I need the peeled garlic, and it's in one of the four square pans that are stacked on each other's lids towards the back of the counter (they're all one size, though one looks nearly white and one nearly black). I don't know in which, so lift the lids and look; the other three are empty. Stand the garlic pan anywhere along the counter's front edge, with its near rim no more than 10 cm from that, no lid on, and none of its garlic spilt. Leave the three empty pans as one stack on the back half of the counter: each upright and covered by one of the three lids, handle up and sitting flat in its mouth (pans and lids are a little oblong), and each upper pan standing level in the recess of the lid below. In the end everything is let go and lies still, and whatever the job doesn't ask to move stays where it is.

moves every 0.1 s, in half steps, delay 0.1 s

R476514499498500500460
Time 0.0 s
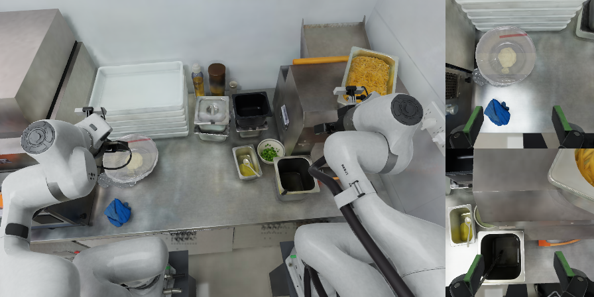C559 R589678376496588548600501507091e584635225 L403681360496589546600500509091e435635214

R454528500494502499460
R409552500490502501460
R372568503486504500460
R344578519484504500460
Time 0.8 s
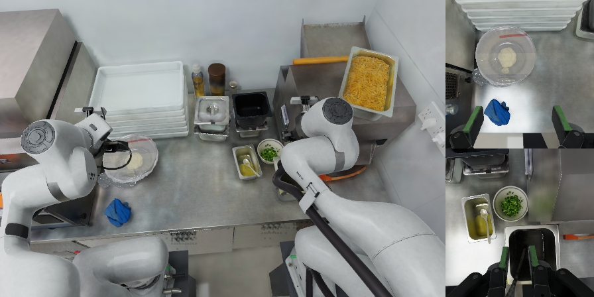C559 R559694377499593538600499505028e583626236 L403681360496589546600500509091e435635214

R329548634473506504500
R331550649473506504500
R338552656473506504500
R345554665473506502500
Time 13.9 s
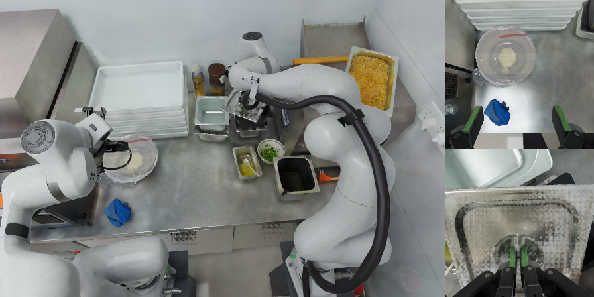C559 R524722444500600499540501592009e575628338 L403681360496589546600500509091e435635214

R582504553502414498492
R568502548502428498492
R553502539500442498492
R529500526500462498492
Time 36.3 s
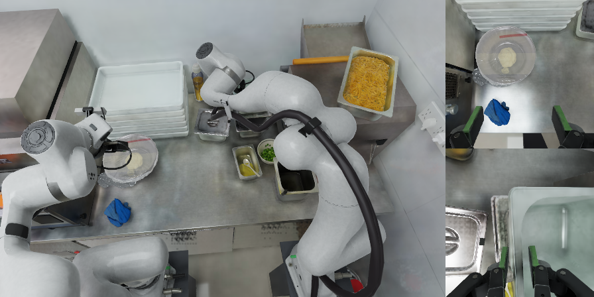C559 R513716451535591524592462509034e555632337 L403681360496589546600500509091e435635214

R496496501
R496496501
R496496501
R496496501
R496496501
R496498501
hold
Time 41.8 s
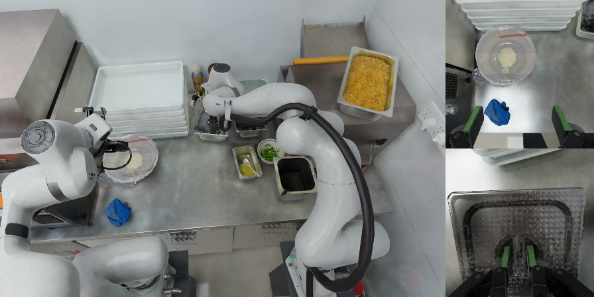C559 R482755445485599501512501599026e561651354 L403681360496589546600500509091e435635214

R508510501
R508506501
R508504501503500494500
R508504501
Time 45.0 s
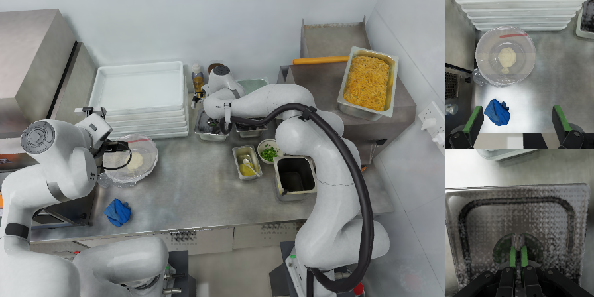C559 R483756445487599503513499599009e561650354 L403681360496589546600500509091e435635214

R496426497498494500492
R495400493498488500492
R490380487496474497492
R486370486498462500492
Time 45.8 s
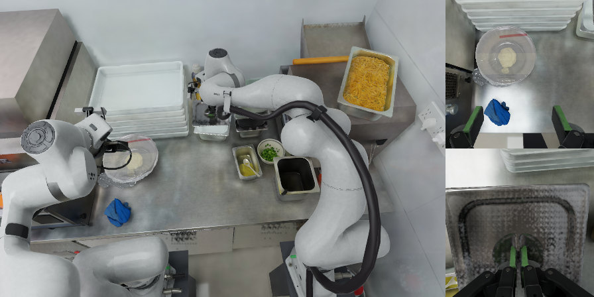C559 R481734442487599501495498600009e562642349 L403681360496589546600500509091e435635214

R496482503496490501492
R496484503496494501492
R496484503496494501492
R495484505496494503492
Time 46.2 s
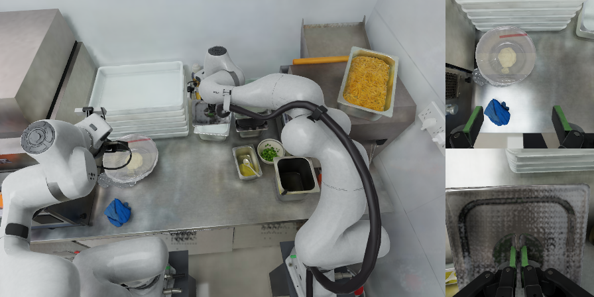C559 R481733442488599501492498600009e562642349 L403681360496589546600500509091e435635214

R493486507
R493490507
R493498505
R494504503
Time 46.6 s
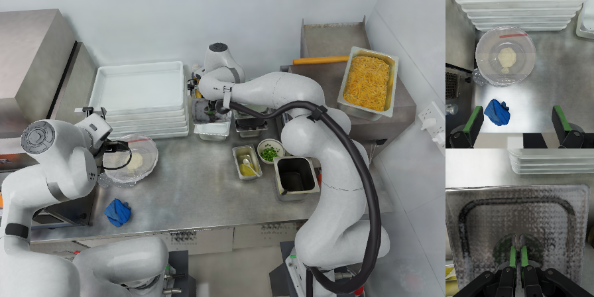C559 R481731442487599499490500599009e562642349 L403681360496589546600500509091e435635214

R494506501
R496506501
hold
hold
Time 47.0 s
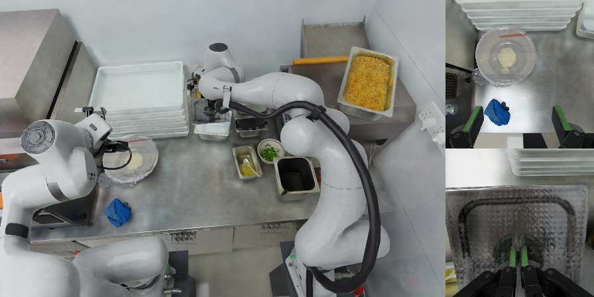C559 R481731443486599498490500599009e562643350 L403681360496589546600500509091e435635214

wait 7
R508520503502508498492
R511542506502516498492
R515568508502522498492
R513586510502528498492
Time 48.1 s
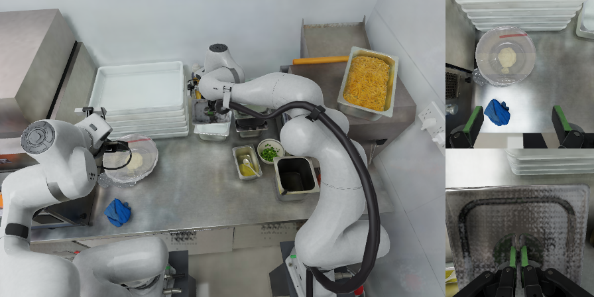C559 R481733443486599498492501600009e562644350 L403681360496589546600500509091e435635214

R511590512504530501492
R509582511504528501492
R507566511506524501492
R505552509506518499492
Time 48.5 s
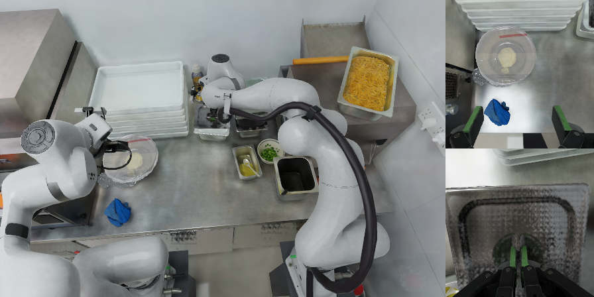C559 R483745444487599499504502600009e561647352 L403681360496589546600500509091e435635214

R503542508506514499492
R501536506506510499492
R499526506506508501492
R501524506506506501492
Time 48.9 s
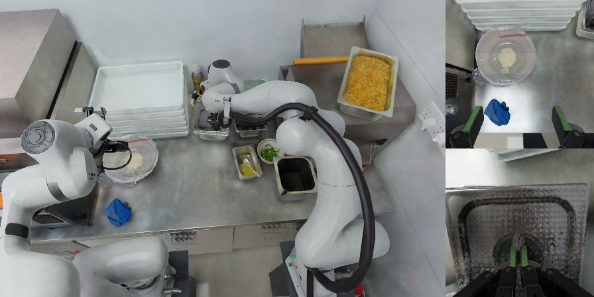C559 R484751444487599499509502600009e561648353 L403681360496589546600500509091e435635214

R501522506506506499492
R501524506506506499492
R501526506506506499492
R499526506506504499492
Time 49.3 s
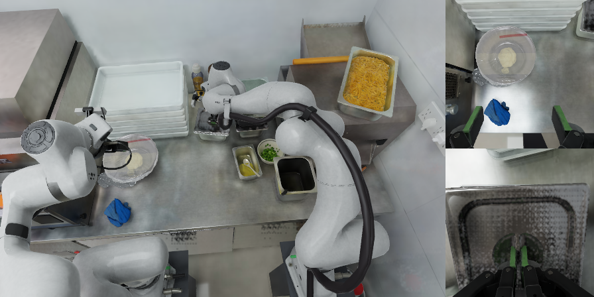C559 R484753444487599499509502600009e561649353 L403681360496589546600500509091e435635214

R501526508506504499492
R501522508506504501492
R501516508506504501492
R501512508508504501492
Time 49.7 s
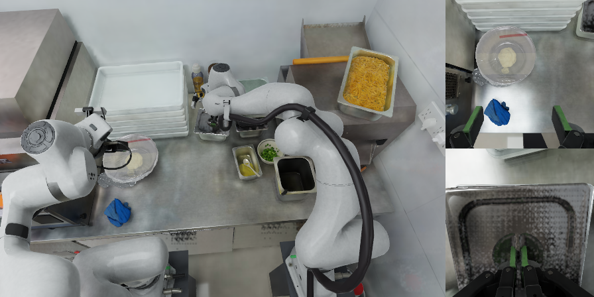C559 R483755444487599499509503600009e560650354 L403681360496589546600500509091e435635214

R501510508506504499492
R501510506506504499492
R503510506506504499492
R501510504506504499492
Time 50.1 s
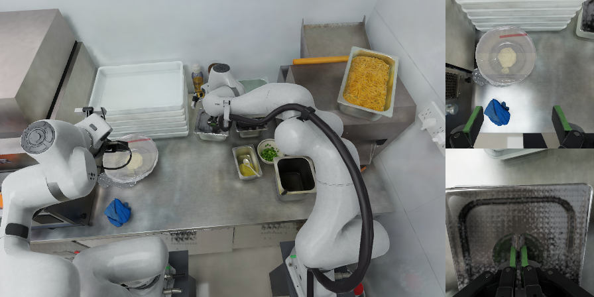C559 R483755444487599500510501600009e560650354 L403681360496589546600500509091e435635214

R502508502
hold
R503500496
R504500497
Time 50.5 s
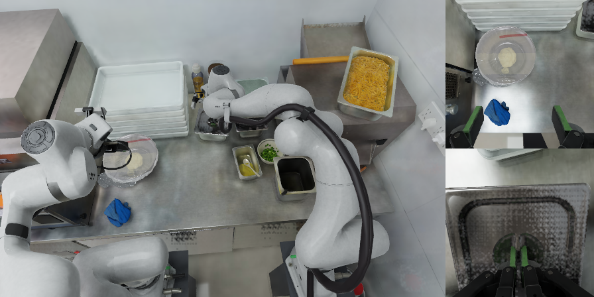C559 R483756445487599502511499599009e560650354 L403681360496589546600500509091e435635214

R503500496
R503500496
R503500496
R503500496
R503500496
R503500496
R503500496
R503500496
R503500496498500500517
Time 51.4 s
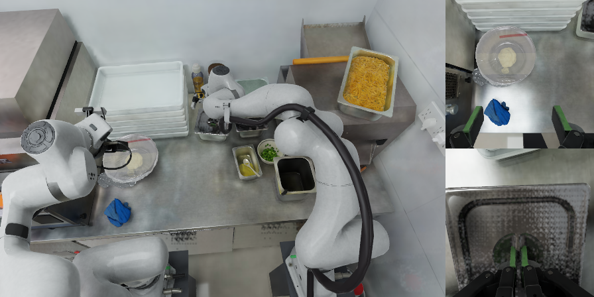C559 R483756445487599503512499599009e560650354 L403681360496589546600500509091e435635214

R502500498498500500517
R502500498498500500517
R500500498498500500507
hold
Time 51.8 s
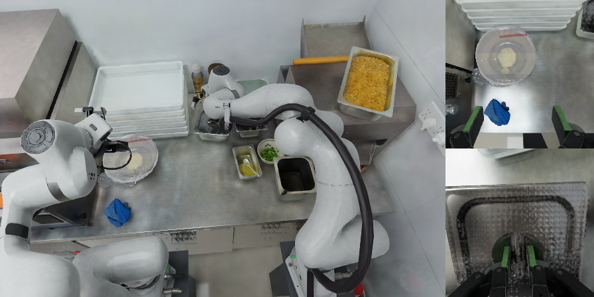C559 R484756445487599503512499599026e560650353 L403681360496589546600500509091e435635214

hold
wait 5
R498474498
R498448498
R504410497502498500500
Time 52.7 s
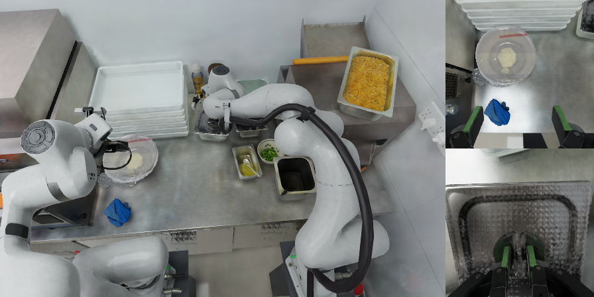C559 R484756444488599502512500599026e560649353 L403681360496589546600500509091e435635214

R509378493506496501500
R526342483514494498500
R544322470519492494500
R560312458521488491500
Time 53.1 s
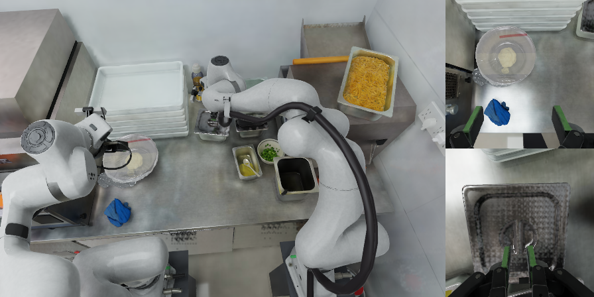C559 R485740444490599505511496599026e561642348 L403681360496589546600500509091e435635214

R569310449522488489500
R572312443522486489500
R572314443522486489500
R586328447524486489500
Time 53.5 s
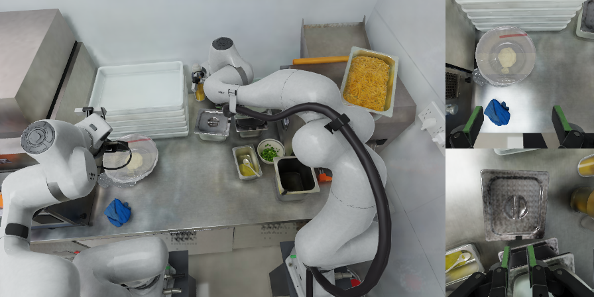C559 R493712439495599516506485599026e566626333 L403681360496589546600500509091e435635214

R597338453524486487500
R630416467526486487500
R654488478526486487500
R653550488524486489500
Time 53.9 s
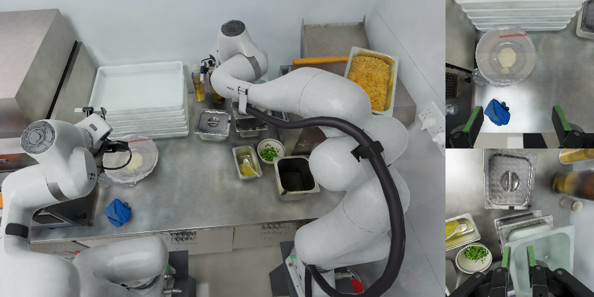C559 R507691434501596526500474596026e570615315 L403681360496589546600500509091e435635214

R642578495521486491500
R603568496519488494500
R569544497517488496500
R534514501516490498500
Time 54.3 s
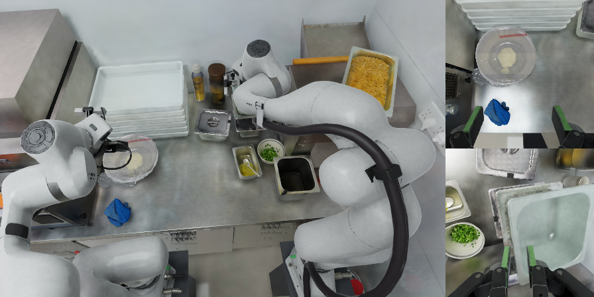C559 R528702432504595532496468595026e573611306 L403681360496589546600500509091e435635214

R511494506514490498500
R501484510512492498500
R498482514510492499500
R496482516510492499500
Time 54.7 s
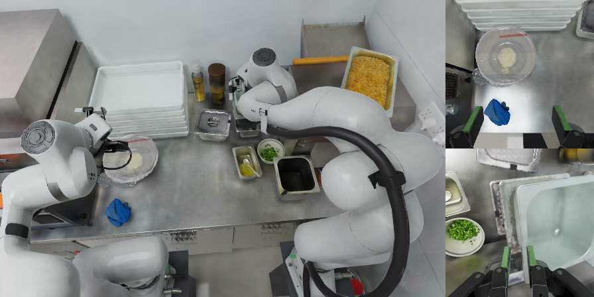C559 R532704431505594534494466594026e573611303 L403681360496589546600500509091e435635214

R496486516510492499500
R496488514508494499500
R499494508506496499500
R497496504
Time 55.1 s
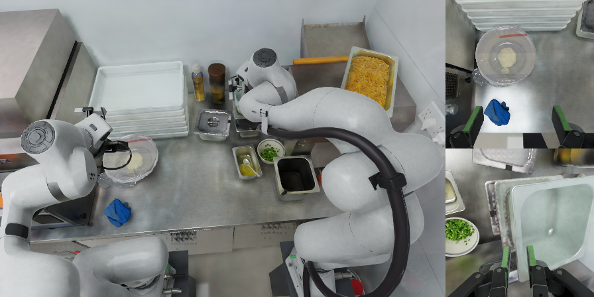C559 R531703432504593538492463592026e573611302 L403681360496589546600500509091e435635214

hold
hold
hold
hold
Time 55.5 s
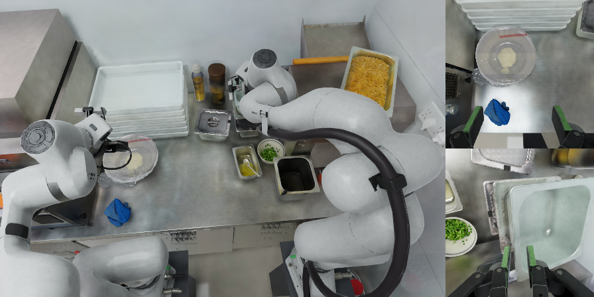C559 R531702433504592539491462592026e573610302 L403681360496589546600500509091e435635214

hold
R502506502498500502511
R501512504498500502511
R499518506498500502508
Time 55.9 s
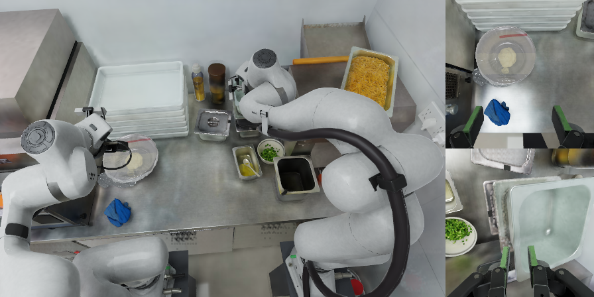C559 R531702433504592539491462592033e573610302 L403681360496589546600500509091e435635214

R497522508
R495526509500498502500
R494522511
R494524513
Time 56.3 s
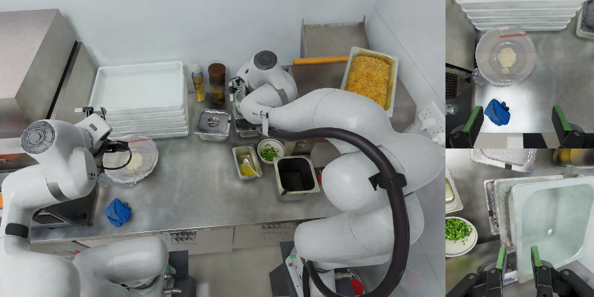C559 R532704433504592539490462592037e573611302 L403681360496589546600500509091e435635214

R494524515
R494526517
R494526517
R496526518
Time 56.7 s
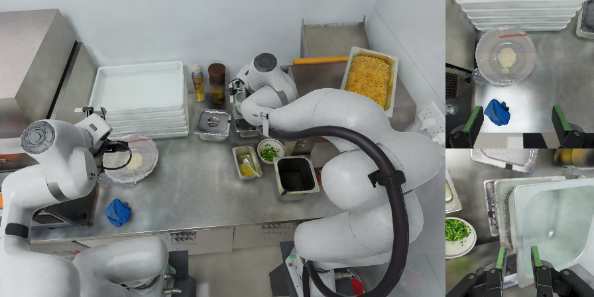C559 R532706433504592539489462592037e573611304 L403681360496589546600500509091e435635214

R496526518
R496528518
R494526517
R494526517
